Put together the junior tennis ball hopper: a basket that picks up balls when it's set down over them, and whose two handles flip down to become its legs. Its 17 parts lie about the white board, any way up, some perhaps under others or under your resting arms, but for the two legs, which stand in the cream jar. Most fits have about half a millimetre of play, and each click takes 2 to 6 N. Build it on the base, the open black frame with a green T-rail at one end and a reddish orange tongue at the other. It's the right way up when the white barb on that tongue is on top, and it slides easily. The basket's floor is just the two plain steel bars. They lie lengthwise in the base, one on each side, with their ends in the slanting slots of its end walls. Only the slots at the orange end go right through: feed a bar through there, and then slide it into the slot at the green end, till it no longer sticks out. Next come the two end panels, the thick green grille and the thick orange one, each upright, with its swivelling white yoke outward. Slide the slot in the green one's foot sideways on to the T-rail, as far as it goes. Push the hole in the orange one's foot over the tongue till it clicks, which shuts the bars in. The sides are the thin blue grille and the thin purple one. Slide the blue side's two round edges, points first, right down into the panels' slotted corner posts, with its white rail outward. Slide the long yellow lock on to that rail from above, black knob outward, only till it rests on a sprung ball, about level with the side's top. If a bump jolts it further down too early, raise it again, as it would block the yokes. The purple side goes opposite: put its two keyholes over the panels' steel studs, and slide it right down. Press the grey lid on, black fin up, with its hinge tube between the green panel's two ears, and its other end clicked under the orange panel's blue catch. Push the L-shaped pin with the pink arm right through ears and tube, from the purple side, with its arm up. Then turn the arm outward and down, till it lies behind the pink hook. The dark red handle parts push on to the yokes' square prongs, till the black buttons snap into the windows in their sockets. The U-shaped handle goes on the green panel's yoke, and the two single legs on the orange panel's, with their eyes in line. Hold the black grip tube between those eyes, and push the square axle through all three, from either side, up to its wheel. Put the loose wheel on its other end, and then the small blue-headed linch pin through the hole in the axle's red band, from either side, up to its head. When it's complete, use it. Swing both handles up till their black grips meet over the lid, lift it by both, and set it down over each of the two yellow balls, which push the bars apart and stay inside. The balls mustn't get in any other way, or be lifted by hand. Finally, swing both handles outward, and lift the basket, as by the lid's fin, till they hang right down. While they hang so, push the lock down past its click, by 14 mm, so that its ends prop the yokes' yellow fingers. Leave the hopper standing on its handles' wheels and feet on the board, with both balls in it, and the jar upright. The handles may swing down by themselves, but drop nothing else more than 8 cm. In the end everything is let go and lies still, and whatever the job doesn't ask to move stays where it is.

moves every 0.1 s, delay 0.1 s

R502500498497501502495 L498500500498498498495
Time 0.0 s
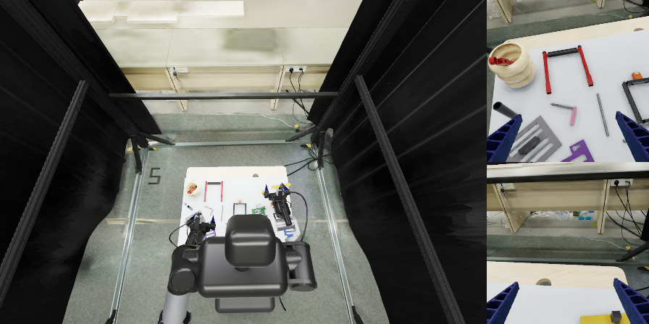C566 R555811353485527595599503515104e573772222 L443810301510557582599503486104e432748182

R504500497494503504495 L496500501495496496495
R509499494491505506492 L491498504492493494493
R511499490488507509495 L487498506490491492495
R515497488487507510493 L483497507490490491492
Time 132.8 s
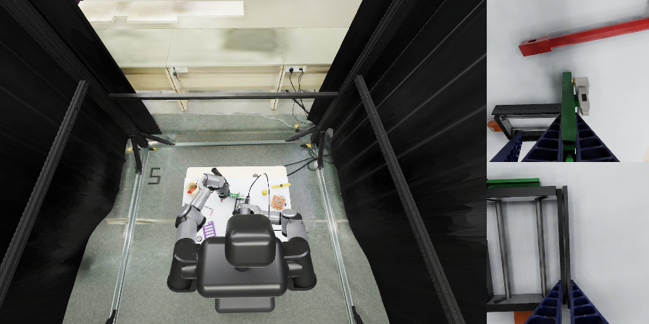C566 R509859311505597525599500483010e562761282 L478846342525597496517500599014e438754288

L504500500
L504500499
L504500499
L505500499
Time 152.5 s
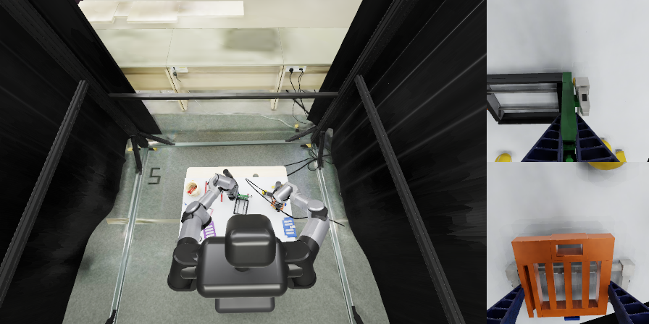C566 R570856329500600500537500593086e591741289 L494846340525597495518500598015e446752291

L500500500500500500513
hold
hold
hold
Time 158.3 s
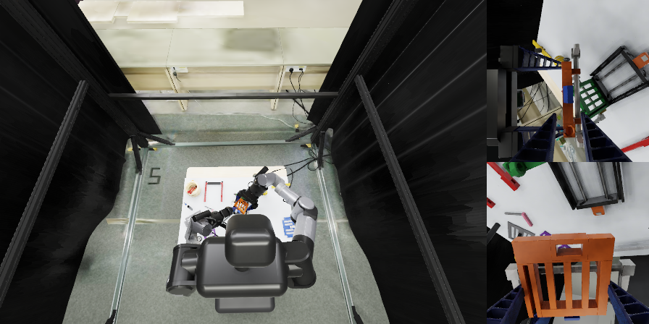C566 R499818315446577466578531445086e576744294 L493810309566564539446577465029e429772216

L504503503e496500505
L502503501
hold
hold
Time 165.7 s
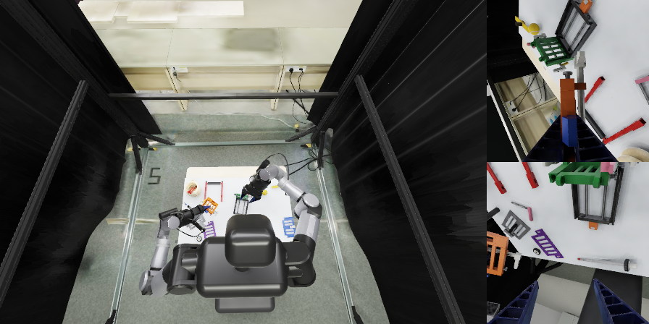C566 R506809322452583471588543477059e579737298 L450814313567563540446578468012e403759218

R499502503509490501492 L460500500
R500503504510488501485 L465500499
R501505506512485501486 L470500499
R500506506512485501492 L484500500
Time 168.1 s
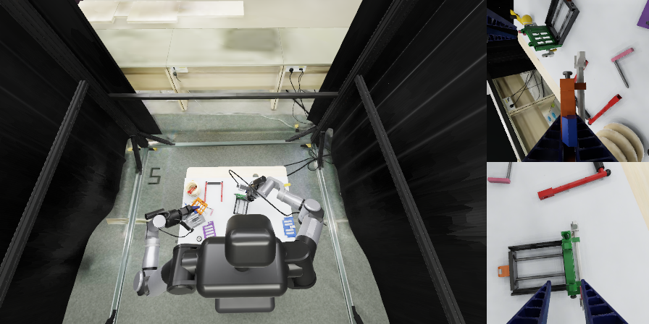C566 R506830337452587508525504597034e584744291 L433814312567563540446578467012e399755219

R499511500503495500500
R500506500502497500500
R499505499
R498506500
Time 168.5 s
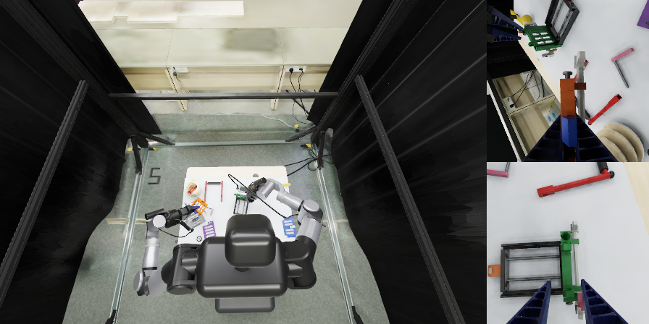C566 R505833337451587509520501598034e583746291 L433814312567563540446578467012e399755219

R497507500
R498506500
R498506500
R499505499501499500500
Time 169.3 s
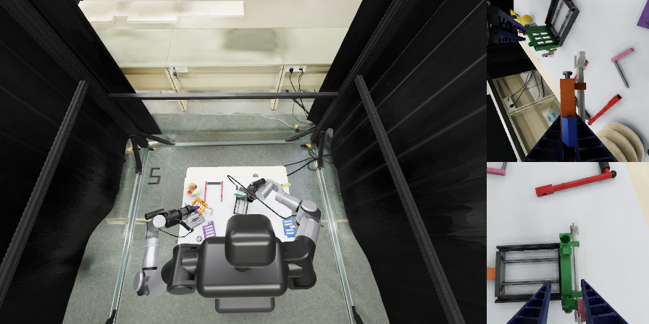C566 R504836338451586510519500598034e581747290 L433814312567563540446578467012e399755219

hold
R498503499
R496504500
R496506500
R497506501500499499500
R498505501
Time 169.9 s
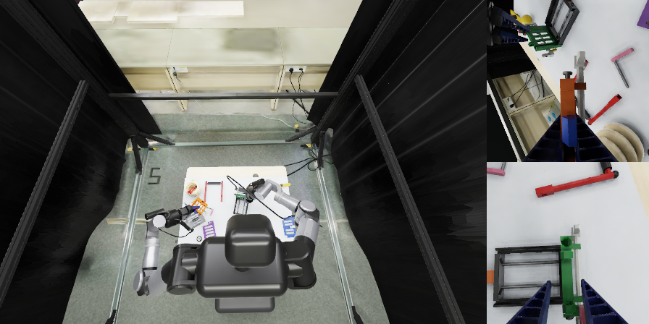C566 R503837338451586510519500598034e580748290 L433814312567563540446578467012e399755219

R497504502
R496505501
R496504501
R497504501
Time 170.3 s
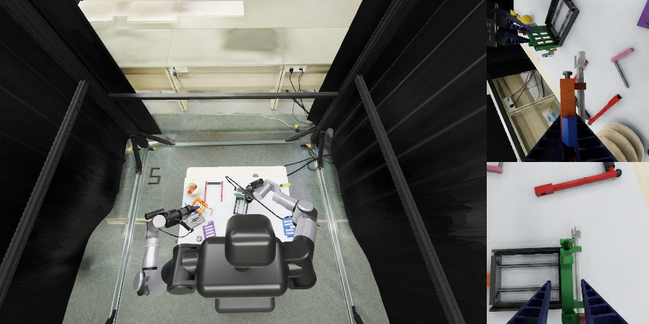C566 R502840338451587509518500598034e577749291 L433814312567563540446578467012e399755219

R497505501
R497504501
R497505501
R496506501
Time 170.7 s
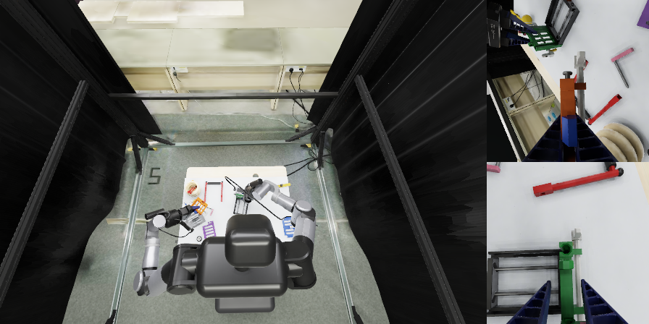C566 R501842338451587509518499598034e575750291 L433814312567563540446578467012e399755219

R497504500
R497504500
R496506501
R497504500
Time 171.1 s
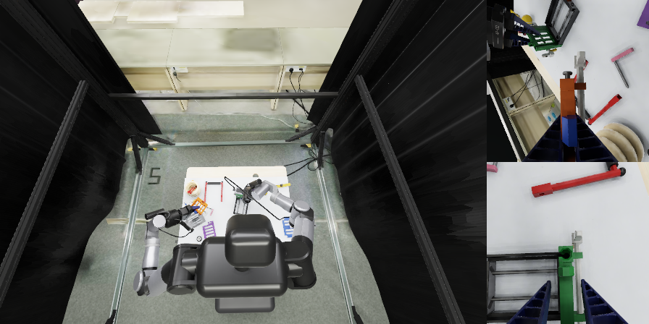C566 R499844338451587510518499598034e573751291 L433814312567563540446578467012e399755219

R499503501
R498503501
R498501500
hold
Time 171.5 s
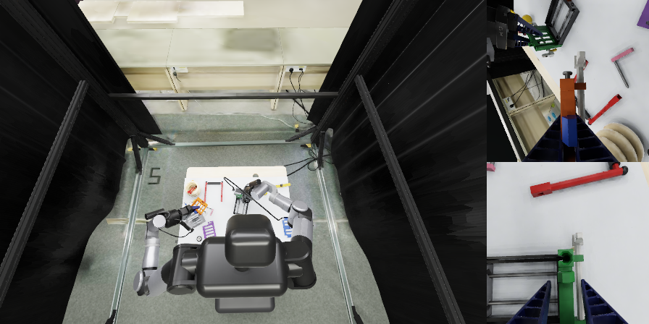C566 R499845339451587509518500598034e572751291 L433814312567563540446578467012e399755219

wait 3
R501500501
R501500502
R501500502
hold
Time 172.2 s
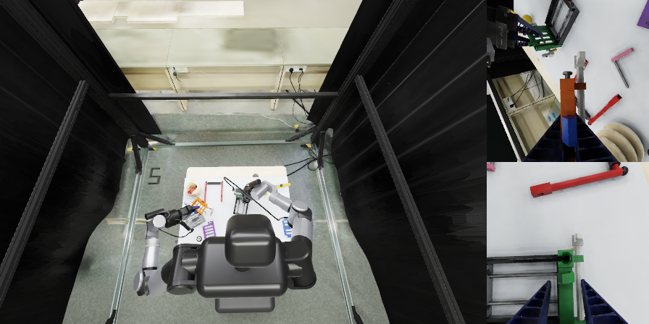C566 R499845339451587509518499598034e571751291 L433814312567563540446578467012e399755219

hold
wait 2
R499499499
hold
hold
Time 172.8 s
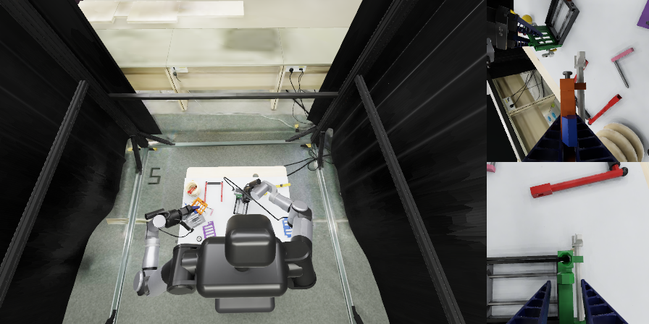C566 R498845339451587509518500598034e571751291 L433814312567563540446578467012e399755219

hold
hold
hold
hold
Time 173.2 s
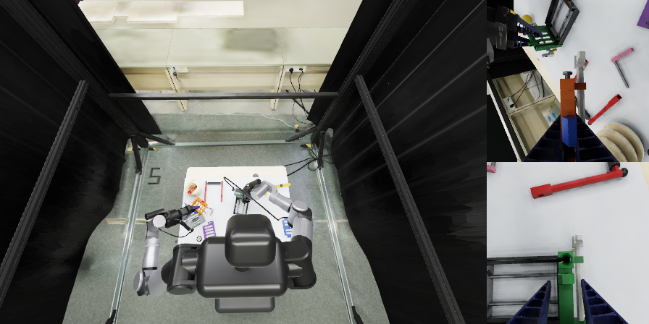C566 R498845339451587509518500598034e571751291 L433814312567563540446578467012e399755219

hold
R500501500500500499466
R500501500500500499466
R499500500500500500480
R499499500500500500489
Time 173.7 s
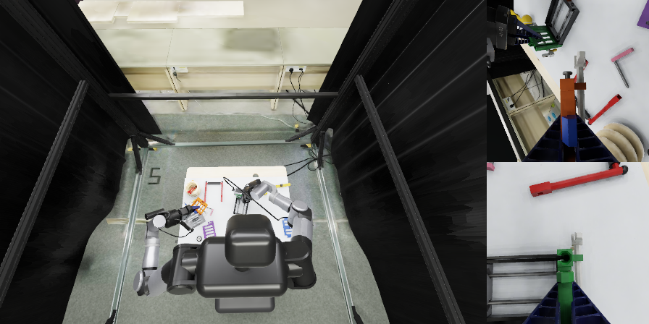C566 R499845339452587509518499598012e571751291 L433814312567563540446578467012e399755219

R499499500500500500489
R499499500500499500489
hold
hold
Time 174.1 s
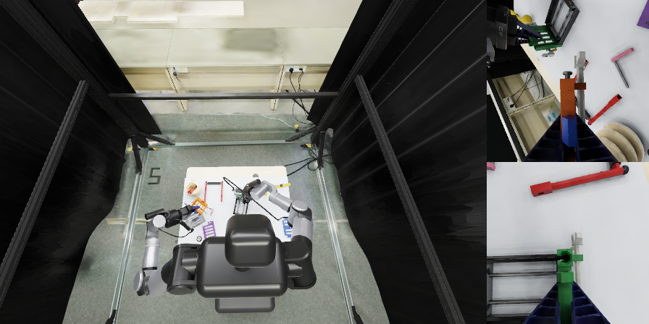C566 R499845338452587509518500598012e571751291 L433814312567563540446578467012e399755219

hold
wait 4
L500494500
L500487500
L501477499
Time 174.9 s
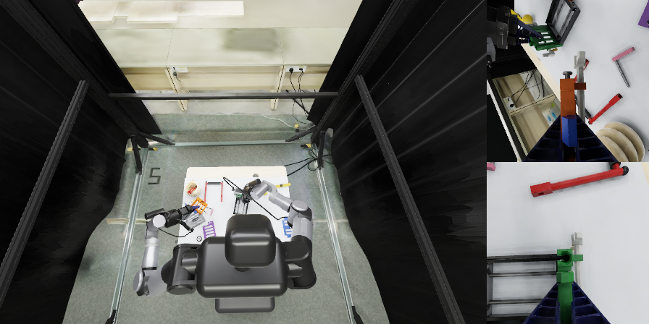C566 R499845339452587509518499598012e571751291 L433812313567563540446578467012e399755218

L501470498
L501475499
L500483499
L500492499
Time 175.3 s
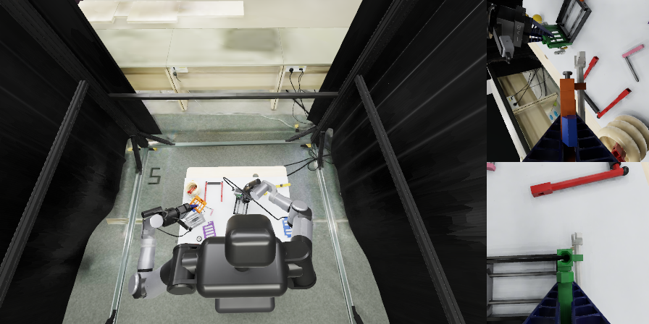C566 R499845339452587509518500598012e571751291 L434803313567563540446578467012e396752217

L500497499
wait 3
Le500500499
L502500499501501501490e500500500
L504500500502503501490e500501501
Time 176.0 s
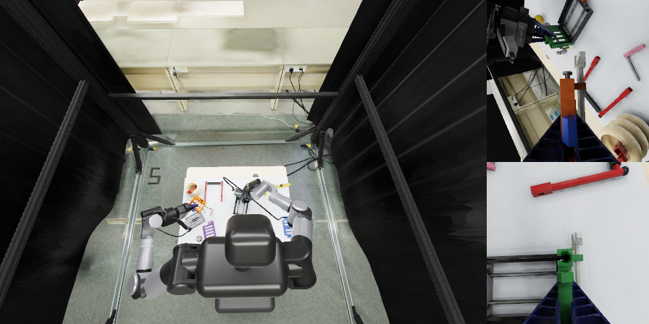C566 R499845339452587509518500598012e571751291 L434801312567563540446578467012e395751217

L505501501503504502490e500502503
L506501501504506503490e500502504
L508501501506508503490e501502504
L510501501507509503490e501503505
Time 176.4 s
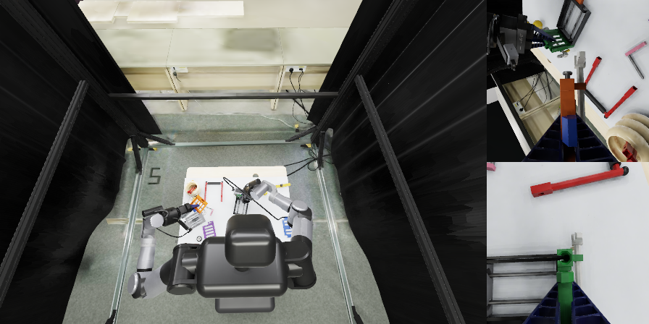C566 R498845339452587509518500598012e571751291 L436801312567564538441577476012e395751218

L510501501507509504490e501503505
L512501501508511505490e501503506
L514500501510513505490e501504507
L515500501511514505490e502504507
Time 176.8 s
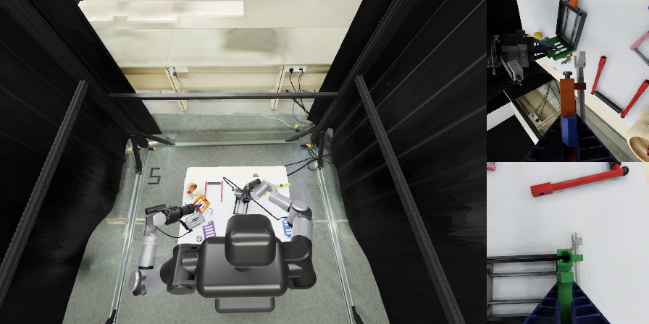C566 R498845339452587509518500598012e571751291 L440801313568564535433574494012e396752220

L516500501512514505490e502504507
L517500501512515506490e502504508
L518500500513517506490e502505509
L519499500515518506490e502505510
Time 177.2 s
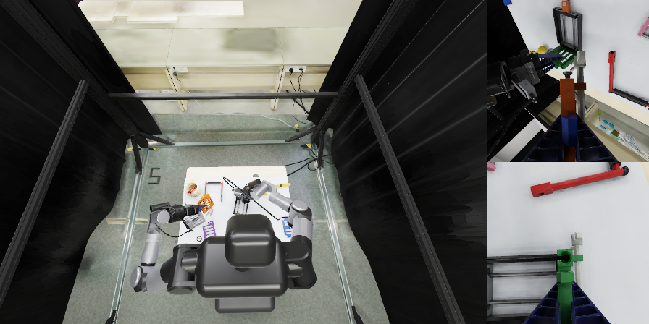C566 R498845339452587509518500598012e571751291 L446801313570565531429566522012e396754223

L519500500515518506490e502504510
L519499500516519506490e502505511
L520499499517520506490e503505512
L521499499517521506490e503505512
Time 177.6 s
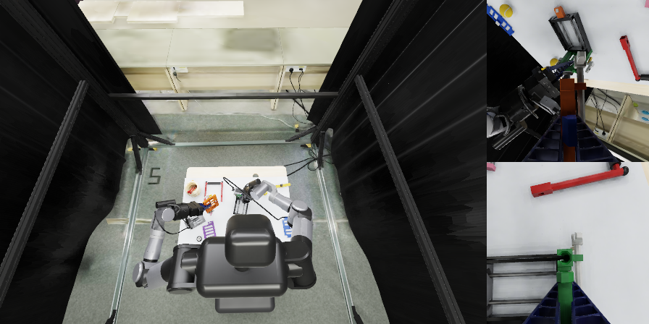C566 R498845339452587509518500598012e571751291 L452801313571565527432553551012e396755227

L521499498518522506490e503504513
L521499498519522506490e503504512
L521499497519522506490e503504512
L521498497520523506490e503504513
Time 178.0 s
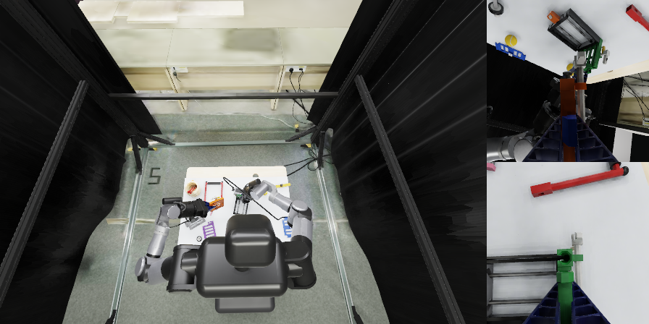C566 R498845339452587509518500598012e571751291 L462801312572567521453525585012e397757232

L520498497521524506490e503503514
L520499496521525505490e503503514
L520499496521525505490e504503515
L520499496521525505490e504503515
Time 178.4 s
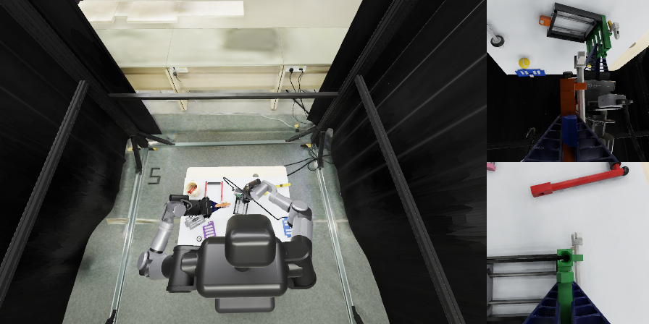C566 R498845339452587509518500598012e571751291 L469801311571568515486492599012e398758237

L519498495522526505490e504503514
L518498495522526504490e504502514
L518499495522526504490e504502514
L517499494522526504490e505502514
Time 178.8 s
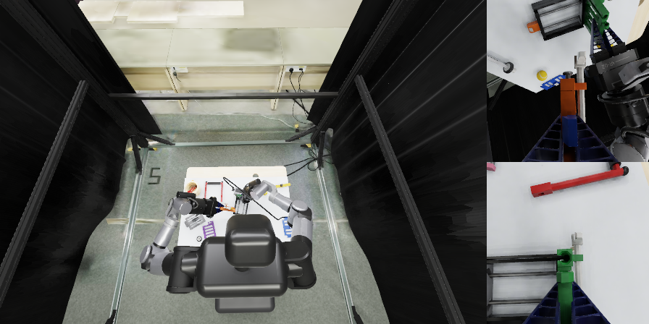C566 R498845339452587509518500598012e571751291 L477800309571570510525461589012e399759243

L517499494522527503490e505501514
L516499494522527503490e505501515
L515499494521526503490e505501514
L514499494521526502490e505500514
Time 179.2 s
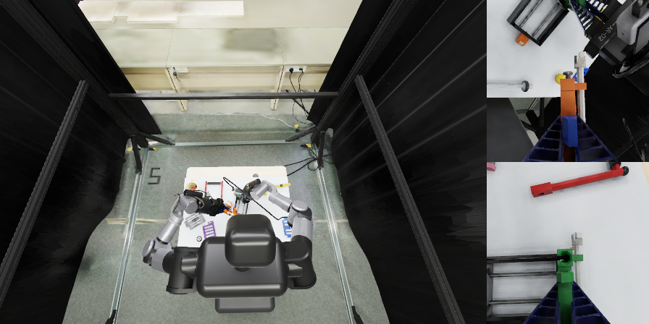C566 R498845339452587509518500598012e571751291 L483800306569572506558440555012e401759249

L513500495521527502490e505500514
L512500494521527503490e505499515
L512499495521526502490e505499514
L511500495520526502490e505499513
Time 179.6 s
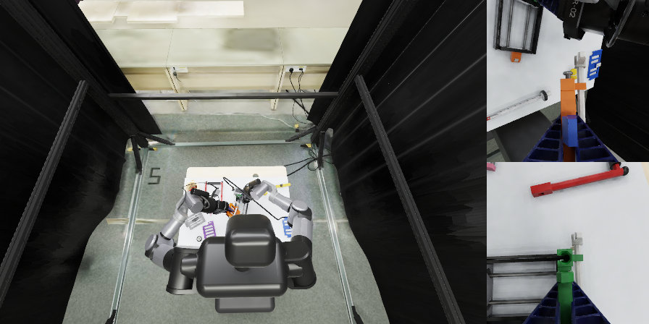C566 R498845339452587509518500598012e571751291 L488800304567574501574433508012e402759255

L510501495519526502490e505499513
L509500495519526501490e505499513
L508500496518525501490e505498512
L508500496517524502490e505498512
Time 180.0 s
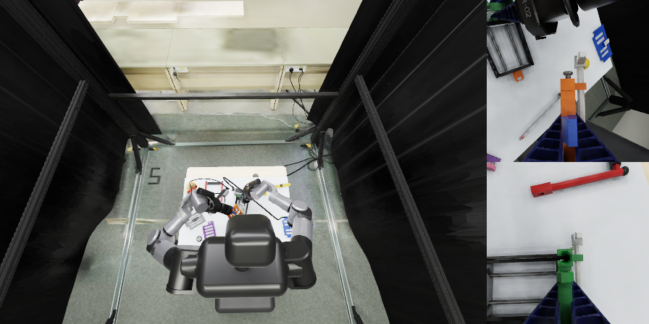C566 R498845339452587509518500598012e571751291 L491801302564577497570440461012e404758259

L507500496517524502490e505498512
L506500496516524501490e505498511
L506501497515523501490e505498510
L506501498515522501490e505498510
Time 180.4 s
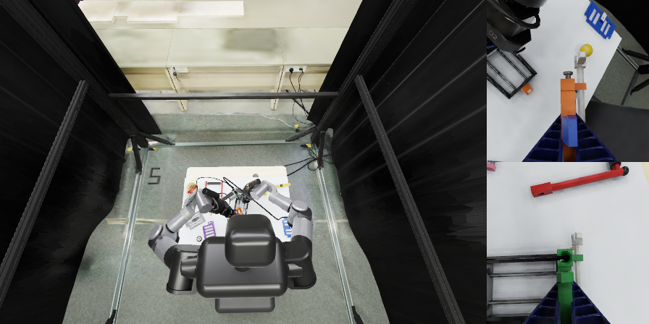C566 R498845339452587509518500598012e571751291 L493801300560580494551456426012e406757264

L505500498514521501490e504497509
L504500498513520501490e504497509
L504500499512519501490e504498508
L504500499511518501490e504498508
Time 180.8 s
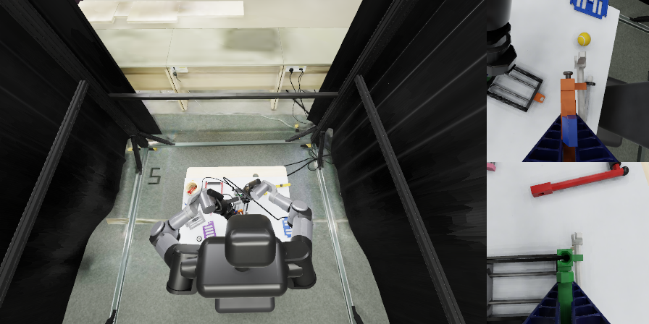C566 R498845339452587509518500598012e571751291 L495801299556582492526473407012e407756268

L503500499511517501490e503498507
L503501499510515501490e503498506
L503500499509514500490e503498506
L502500499508513500490e503498505
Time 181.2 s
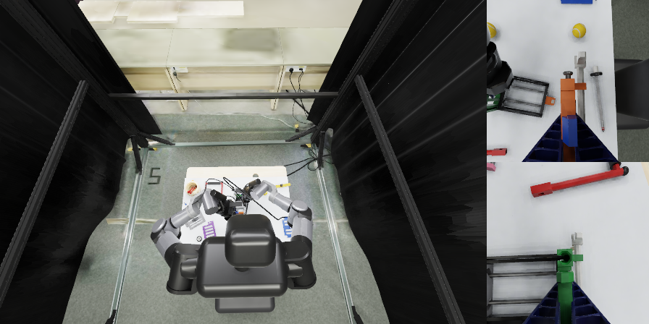C566 R498845339452587509518500598012e571751291 L495802299553585491503488401012e408755271

L501500500507511501490e503498505
L501500501506509501490e503498506
L502500501505508501490e503498505
L502500500504507501490e503499504
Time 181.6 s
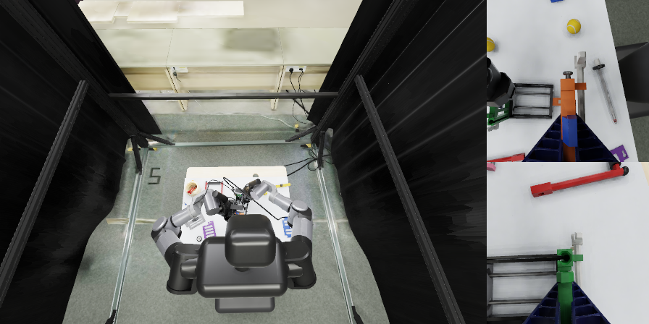C566 R498845339452587509518500598012e571751291 L496802298550586491487497401012e409754272

L501500500503505500490e502500502
Le501500501
Le501500501
hold
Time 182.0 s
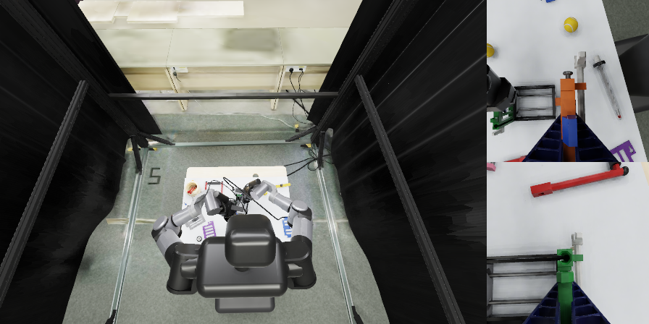C566 R498845339452587509518500598012e571751291 L496802298549587491482500402012e409754273

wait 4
L501512500
L501524500
L500532499
L500535499
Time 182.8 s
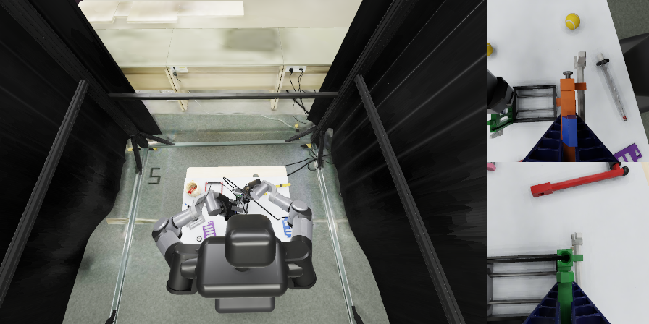C566 R498845339452587509518500598012e571751291 L496808299549587492481501402012e409756271

L500537499
L500525498
L500524498
L501531500
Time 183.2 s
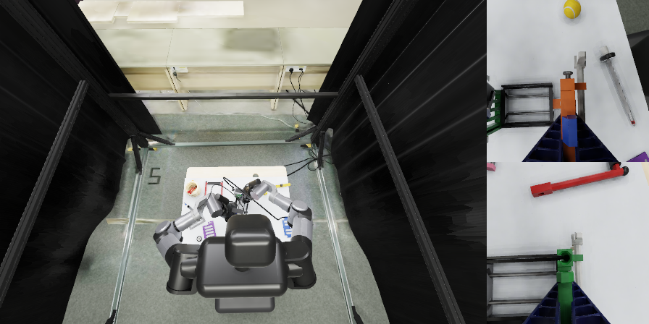C566 R498845339452587509518500598012e571751291 L496820299549587492481501402012e411759267

L499537498
L499525499
L500521499
L501522500e503500504
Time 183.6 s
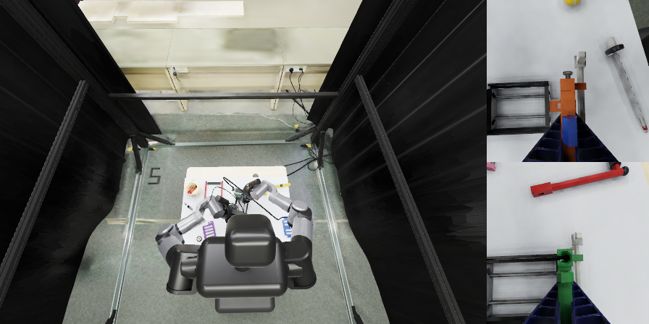C566 R498845339452587509518500598012e571751291 L496832299549587491481501402012e412762264

L500522498e502498505
L499517500
L500511501
L501509500
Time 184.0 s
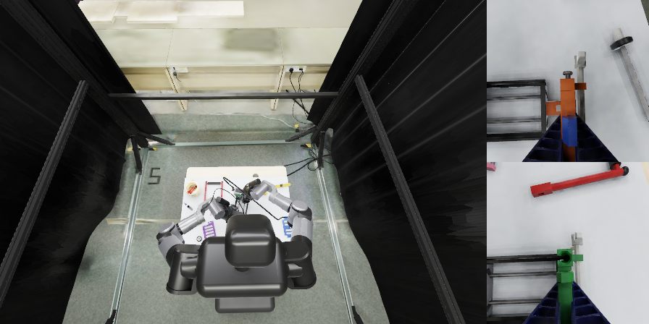C566 R498845339452587509518500598012e571751291 L496839298549587491482501402012e413762265

L501509500e500496507
L501508499e500495509
L499506501
L500505501
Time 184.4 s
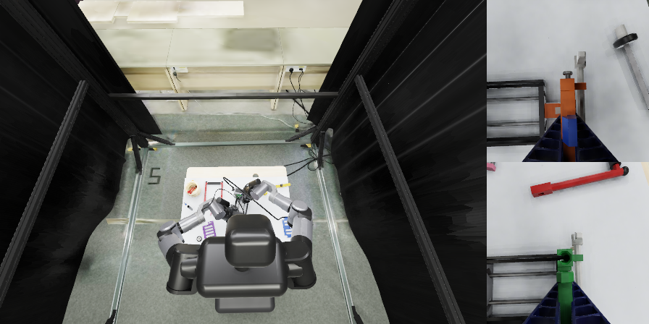C566 R498845339452587509518500598012e571751291 L496843298549587491482501402012e413761267

L501505501
L502505500
L501505500e500494509
L501503500e498492511
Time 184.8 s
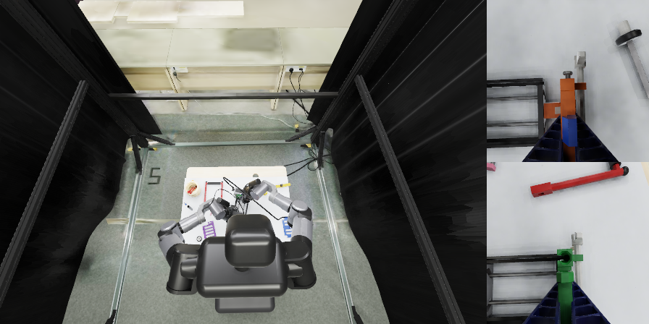C566 R498845339452587509518500598012e571751291 L496845298550586491482501402012e414762267

L498501502
hold
hold
hold
